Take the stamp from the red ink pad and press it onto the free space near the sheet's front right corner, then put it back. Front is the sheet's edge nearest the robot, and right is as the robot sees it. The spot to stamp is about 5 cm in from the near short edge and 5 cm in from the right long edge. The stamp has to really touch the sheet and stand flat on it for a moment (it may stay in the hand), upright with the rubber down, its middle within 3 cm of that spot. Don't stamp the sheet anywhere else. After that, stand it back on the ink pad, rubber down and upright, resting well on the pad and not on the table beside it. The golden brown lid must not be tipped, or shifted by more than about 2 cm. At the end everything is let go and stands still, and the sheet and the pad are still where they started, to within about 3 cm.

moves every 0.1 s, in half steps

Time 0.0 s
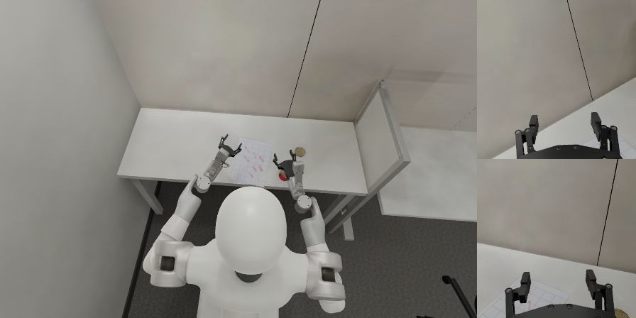C559 R562759414476496597597493524071e592767271 L503752429551491585584525452071e432764302

R490506505496496498500e507498507
R465522513487486495500e523492528
R436544522477474490500e543480554
R428566523464466481500e561464575
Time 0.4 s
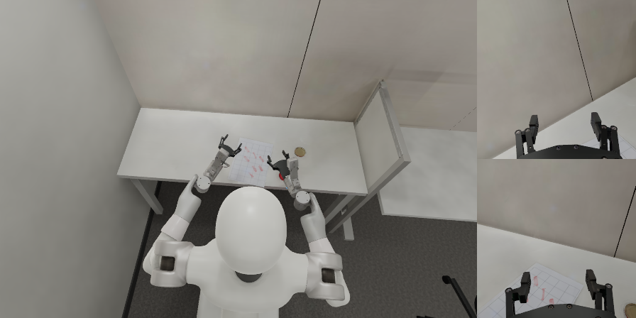C559 R552767417464510593593494537071e598763278 L503752429551491585584525452071e432764302

R445586517455464474500e575446587
R486598505449468467500e583428591
R541604492444476463500e582414583
R593592481442486463500e577406567
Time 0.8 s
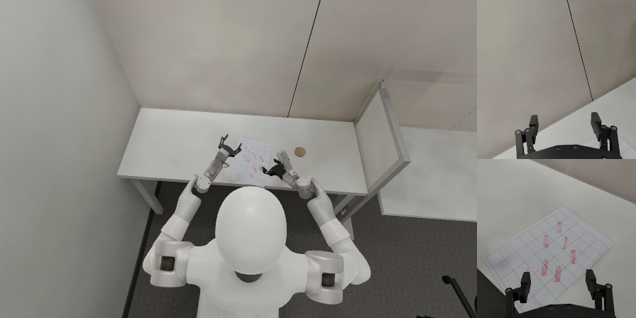C559 R551790414452553570581496558071e613750293 L503752429551491585584525452071e432764302

R630572474444498465500e569406552
R640544473453506470500e556414535
R624522474466508477500e542430520
R581506484481506488500e525456510
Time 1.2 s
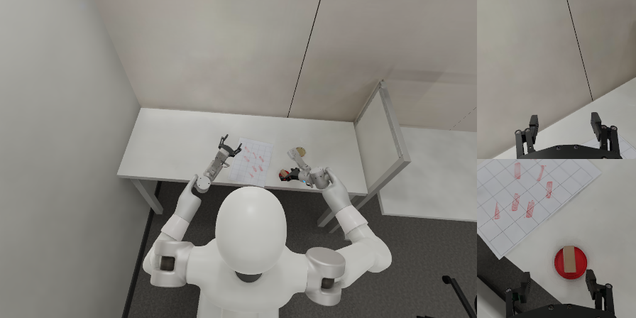C559 R573800408465578551582500557071e623736300 L503752429551491585584525452071e432764302

R536498497493504495500e510480503
R508498501
hold
hold
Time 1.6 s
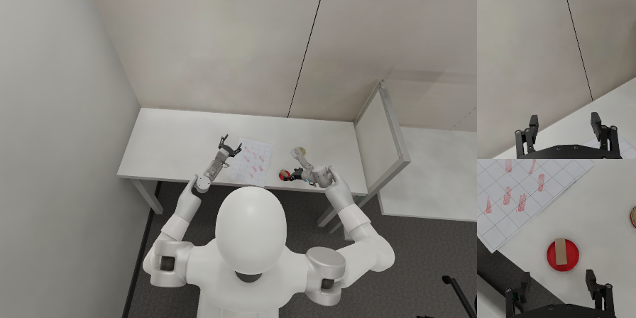C559 R577800407467581549583500556071e624734300 L503752429551491585584525452071e432764302

hold
R494524517500498500476
R487544531500498500476
R479548536498498502484
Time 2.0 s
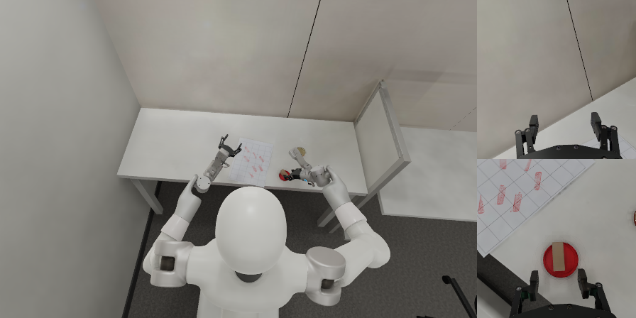C559 R576805411467581549583500556049e621735303 L503752429551491585584525452071e432764302

R484528524
R488524517
R491526515
R489528513
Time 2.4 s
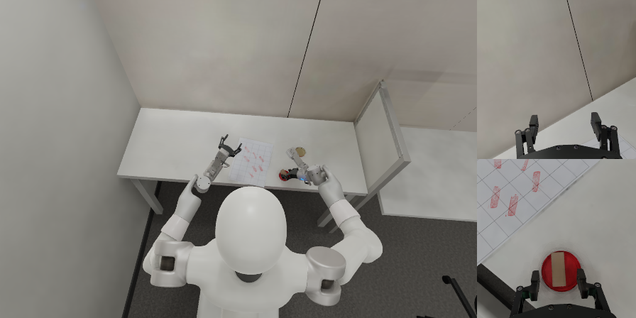C559 R574811414467581548582500557048e617737307 L503752429551491585584525452071e432764302

R491522511
R491518509
R493514507502498500500
R495514507
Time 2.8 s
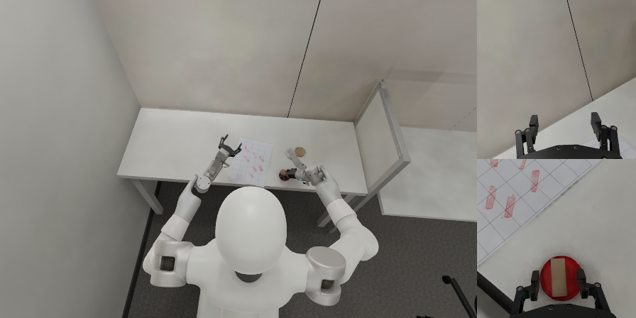C559 R573814416466581548582500557048e615739309 L503752429551491585584525452071e432764302

R495514507
R495514507
R495510507
R496504502
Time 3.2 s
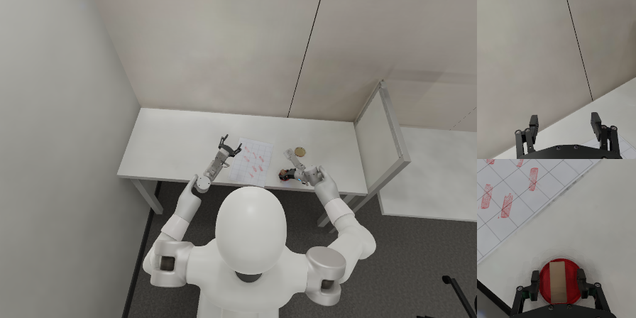C559 R573817417466581549582500557048e613739310 L503752429551491585584525452071e432764302

hold
hold
hold
hold
R498500500500498500460
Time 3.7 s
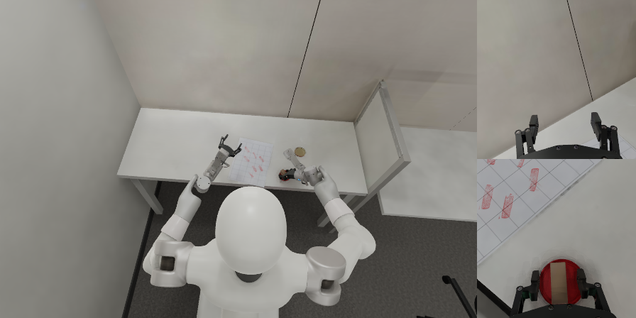C559 R573817417466581548582500557043e613739311 L503752429551491585584525452071e432764302

R498500500500498500460
R500500502500500500472
R500500500500500500491
R500500500500500500492
